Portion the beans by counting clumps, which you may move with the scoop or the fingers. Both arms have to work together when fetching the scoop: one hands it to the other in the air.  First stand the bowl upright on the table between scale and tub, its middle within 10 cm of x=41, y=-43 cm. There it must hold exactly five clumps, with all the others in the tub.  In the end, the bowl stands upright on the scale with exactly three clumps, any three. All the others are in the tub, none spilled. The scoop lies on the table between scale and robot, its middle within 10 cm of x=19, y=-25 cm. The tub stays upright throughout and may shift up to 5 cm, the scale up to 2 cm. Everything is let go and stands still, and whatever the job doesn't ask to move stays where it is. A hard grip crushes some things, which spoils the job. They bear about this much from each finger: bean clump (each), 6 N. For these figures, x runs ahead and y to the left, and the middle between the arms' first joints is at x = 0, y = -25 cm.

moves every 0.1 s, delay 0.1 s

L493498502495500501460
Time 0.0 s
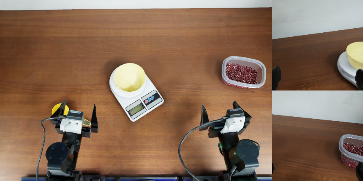C570 R560684305491516598599495510096 L448681306510512599599510489096

L487496503489500503460
L477500506476502506463
L474494509470506509481
L472497512465510511491
L472499513463514512500
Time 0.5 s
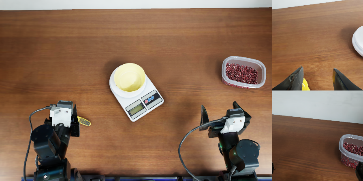C570 R560684305491516598599495510096 L436689306502549587599509493039

L468499515463514514500
L463499518464513515500
L460502519465512517500
L457507518465510518500
L461509516475508516500
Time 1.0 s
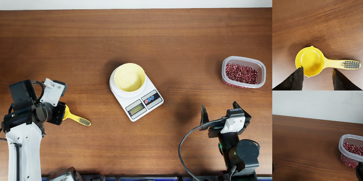C570 R560684305491516598599495510096 L425697307505593537596505472038

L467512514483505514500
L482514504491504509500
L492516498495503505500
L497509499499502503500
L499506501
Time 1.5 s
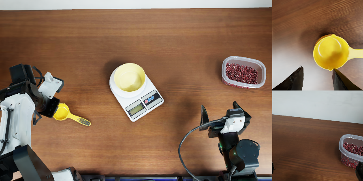C570 R560684305491516598599495510096 L416704308496599515594509466038

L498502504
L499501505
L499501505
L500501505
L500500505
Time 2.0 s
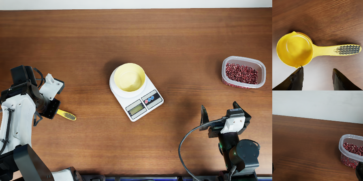C570 R560684305491516598599495510096 L416705308495599514593510465038

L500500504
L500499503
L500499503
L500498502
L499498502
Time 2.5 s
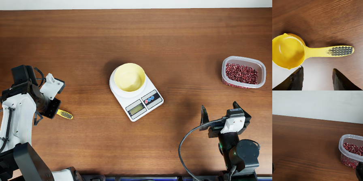C570 R560684305491516598599495510096 L416706308495599515593510465038

L499498502
L499498502
L499498502
L499498501
L499498502
L486493510503499502500
L474488519505498503500
L457492525504499503500
L445499526502500502500
L448511522
L457517518501503500500
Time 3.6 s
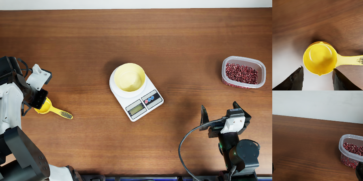C570 R560684305491516598599495510096 L402704317491598518593514467038

L483531507499505498500
L502542497497505496500
L511538492496504495500
L512533487495502494500
L508520491498501496500
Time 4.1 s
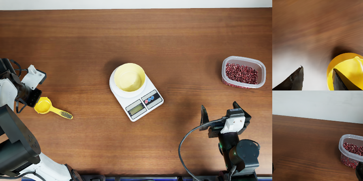C570 R560684305491516598599495510096 L394716321491598517592515463038

L507513492499501497500
L508511491498500496500
L508509491498500496500
L508509492498500496500
L507509492498500496500
L507509492498500496500
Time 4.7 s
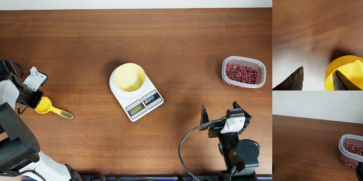C570 R560684305491516598599495510096 L395718321492598517592514463038

L506507493498500497500
L504505496
L502502498
L501501499
hold
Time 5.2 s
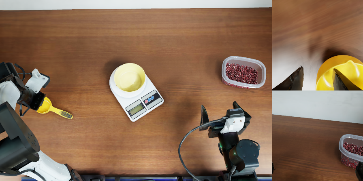C570 R560684305491516598599495510096 L397720320495599516592511462038

hold
L500500499500500500462
L500500499500500500462
L501500499500500500486
L500499500500500500495
L500499500500500500495
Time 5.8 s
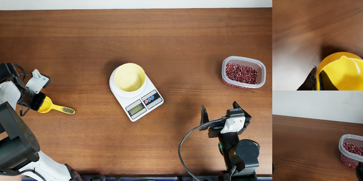C570 R560684305491516598599495510096 L397720319495599516592511462006

L499499501500500500495
R495498499499497499460 L498487502503500502495
R489495498498495499460 L497474504506500504495
R481495496495490498474 L494459510509500505495
R474492494494486497492 L490446515511500507495
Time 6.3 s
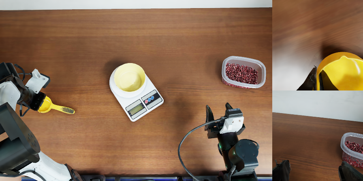C570 R558685305488519597599496513054 L397718319494598517592512462006

R470489492494483496500 L494436514509500506495
R466488490495481495500 L498427511508500505495
R465489487494479494500 L522442497505500501495
R465489486494479494500 L546463485503499498495
R466488484495479495500 L566482478501499495495
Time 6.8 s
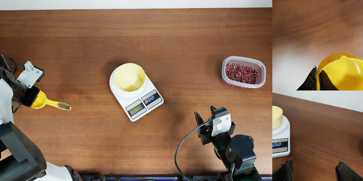C570 R546687300469533589593494535049 L401699318493598520591514461006

R466488483495478495500 L575494473499497493495
R468488481495478495500 L576497473499496492495
R468488480495478495500 L576497473500494492495
R469487478496478496500 L575497473500493492495
R470487477496478496500 L576497473499492491495
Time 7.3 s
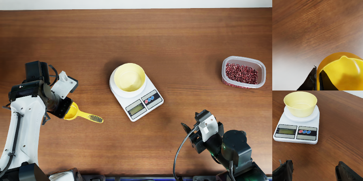C570 R534687292449547572580494560049 L433698306503599515589505455006

R472486476496478496500 L575498472498491490495
R473486475495478496500 L575498472498490490495
R474486474495478497500 L572502472495489491495
R475486473495478497500 L569506472493489493495
R477486473496478498500 L558505477494488494495
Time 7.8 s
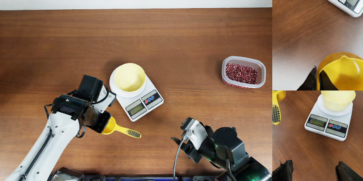C570 R525686282436558550560497580049 L466699293512599510588493453006

R479485474497479498500 L549503483496488495495
R484488479498484499500 L533500490498489496495
R489491484499488500500 L522499494499491497495
R494492492500493501500 L512497500500493497495
R495491496501495501500 L508497503501495498495
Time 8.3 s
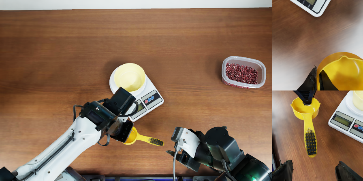C570 R520686273430564533543501590049 L481701286515599504591487459006

R495490498501496501500 L506496504502496498495
R496490499501497501500 L505496505502497498495
R496490499501497502500 L504496505502498499495
R496490499502497502500 L504496505502499499495
R496492499501497501500 L504496504
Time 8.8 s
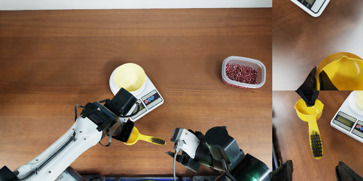C570 R519685272430564531541501591049 L482701286516599504592487462006

R498495500 L503496504
R499498500 L503496504
L502496504
L501497503
L500499502
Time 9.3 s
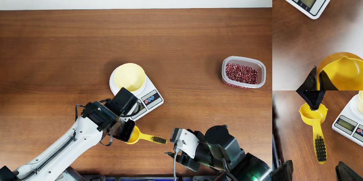C570 R518683272428563530539501592049 L483701286517598505592486463006

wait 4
R499514504498498499500
R498529508497495498500
R489540512497489498500
R482550509496484497500
R480542500496485498500
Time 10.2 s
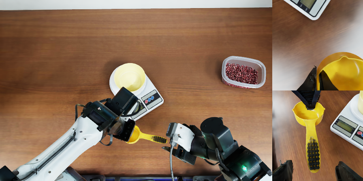C570 R515689277427563526534501594049 L483700287517598505592486463006

R483534492497489498500
R488513493500494501500
R491499498502497502500
R496498500501499501460
R498499500500500501460
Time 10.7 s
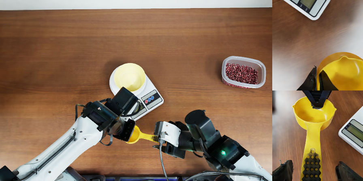C570 R509696279425564517523501597037 L483700287517598505592486463006

R498498500501500501475
R498498500501500501482
R498498500501500501482
R498499500501500501482
R498499500
hold
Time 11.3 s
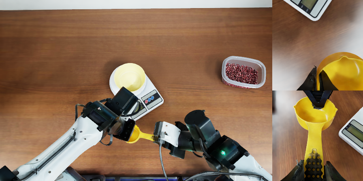C570 R509696279425564517523501597019 L483700287517598506592487463006

hold
hold
hold
L500500499500500499531
L500500498500500499531
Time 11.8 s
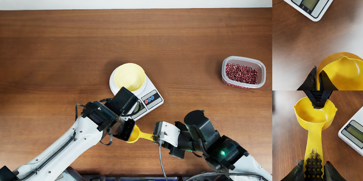C570 R508696279425564518523500597019 L483700287516598506592487463011

R501502498 L500500498499500499520
R503503498
R503503499
R503503499
R503503499 L499487500502500499500
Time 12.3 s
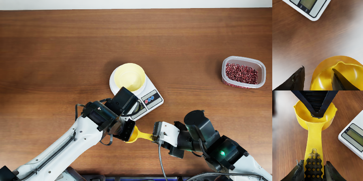C570 R508695279424563517522500597019 L483700287517598505592486463035

R502503499 L500474500504500498500
R506517498498501499490 L498460507503498498500
R509531497496502499490 L496453514502497499500
R508543499497501502490 L491463535505496496507
R503547501498499505490 L485478554508495494507
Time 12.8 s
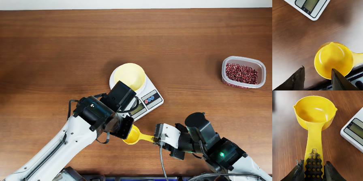C570 R509700278424562518523501597019 L482688289519598508592485464037

R501548499498496506490 L479496568510496492500
R500546496498495506490 L479504575511498491500
R497535497499494505490 L479507574511500491500
R495526498499494504490 L481507570511501491500
R496517499500496502490 L485505558509502491500
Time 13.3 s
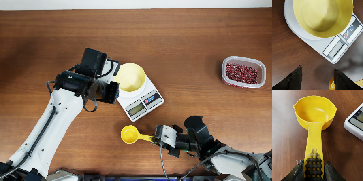C570 R507717281417553517520501598019 L473687319528592526594479471042

R499513499 L488504548508502492500
R501509499 L497502533505503494500
R501506499 L503500522504503495500
R501504500 L505499512502503496500
R501503500 L502498508
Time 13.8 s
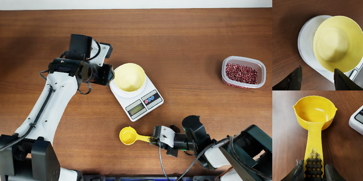C570 R506720281416552514518502598019 L470689335536587534591474468042

R501502500 L500499506
R501502500 L499499505
R501502500 L499500505
R501502500 L498500505
L498500504
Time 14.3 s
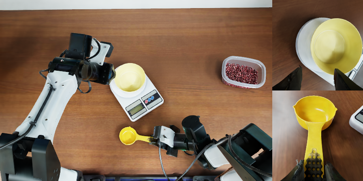C570 R506721281416552514518502598019 L470689335538586533590473467042

L499500503
hold
hold
hold
hold
R501500500500500500521
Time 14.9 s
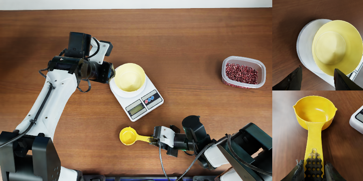C570 R506721281416552514517501598019 L470689336538586534590473467042

R501500500500500500521
R500500500500500500517
hold
hold
hold
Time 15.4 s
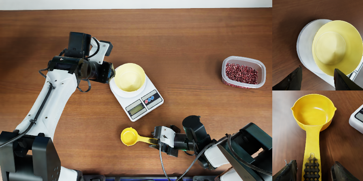C570 R506721281416552514518501598039 L470689336538586534590473467042

R497482507504500503500
R495464515508500505500
R502442515509500505500
R510428513509501505500
R526428522507508503500
R538434534504515501500
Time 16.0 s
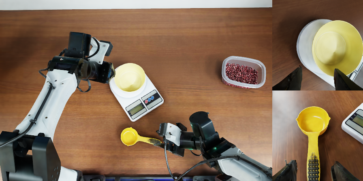C570 R511708282417554516522504598039 L470689336538586534590473467042

R550459546496525496500
R555477553491531494500
R559487556487536492500
R563491558484540490500
R567490559483544489500
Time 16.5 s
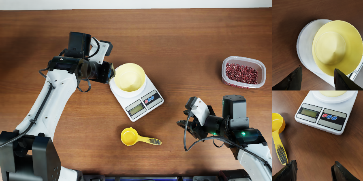C570 R534698299433564537559516580039 L470689336538586534590473467042

R570490560482547488500
R572492559481550488500
R574493558480552488500
R576493557480553487500
R577492556481553487500
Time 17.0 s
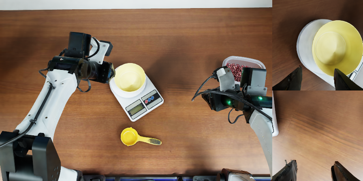C570 R559697321468584544594521529039 L470689336538586534590473467042

R573492552484549487500
R570491547486545487500
R559491539490538489500
R551490533493532490500
R536497517494523492500
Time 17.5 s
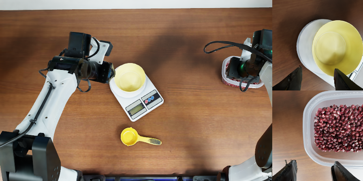C570 R582697339499596528596509474039 L470689336538586534590473467042

R526504506494517494500
R517503500495511495500
R512498502498508496500
R510492506501505496500
R509491506502504496500
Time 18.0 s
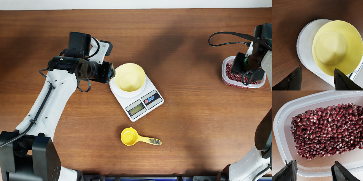C570 R588700340506598520591503459039 L470689336538586534590473467042

R508492505501504496500
R508493504501504497500
R506494504501503497500
R504497502
R502499500
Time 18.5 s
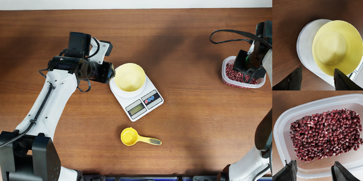C570 R590698342509597521590501457039 L470689336538586534590473467042

hold
hold
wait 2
R498493502498497502500 L507503503500501501500
R498486503496495503500 L513507505500502501500
R495484501491492507500 L519516515
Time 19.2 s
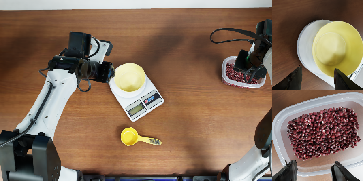C570 R591697341510598517590499456039 L470689337538586534590473467042

R491487497486488509500 L524524521
R490510492486489509500 L519537513496500501500
R489531490489491508500 L513547499493499502500
R492529493493494506500 L503542497495498501500
R494520496496496505500 L497539495496497501500
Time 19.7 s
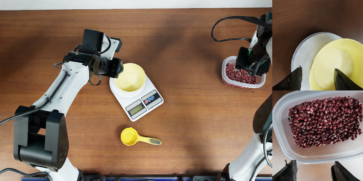C570 R589697339502600501593499463039 L477699346539585534590473465042

R496512500500497503500 L497529495497497501500
R497508501501497503500 L499520494497498501500
R496507498500497503500 L499515493497498501500
R496507496499497503500 L499514491496499501500
R496507496499497503500 L498514490495499501500
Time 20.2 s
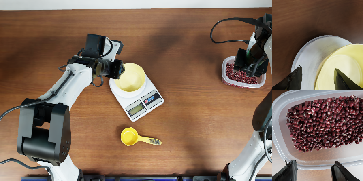C570 R589700340501600500593499464039 L477705348539584537590474465042

R496507496499497502500 L498514489495499501500
R496507496499497502500 L498513490495499501500
R496506497499498502500 L499512490496499501500
R497503498 L499510491496499501500
R498501500 L499508493497499501500
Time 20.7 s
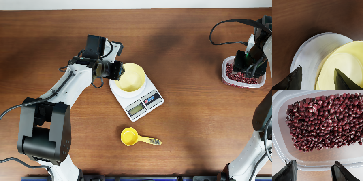C570 R588701339499600499594501466039 L477707346539585535590473465042

L500504496
L500502497
hold
hold
hold
L500500500500500500460
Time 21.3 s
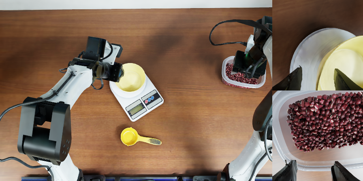C570 R588702339498600499594501467039 L476708345538586534591473467042

L500500500500500500460
L500500500500500500482
L500500500500500500495
L500500500500500500495
L500500500500500500495
L500486501504500500495
L500472502507500499495
L501458507510500498495
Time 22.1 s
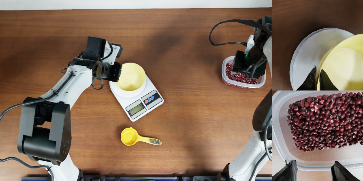C570 R588702339498600499594501467039 L476708345538586534591473467006

L504445514513500497495
L523458514509504498495
L542474513505507498495
L563482510503511498495
L573491509501512498495
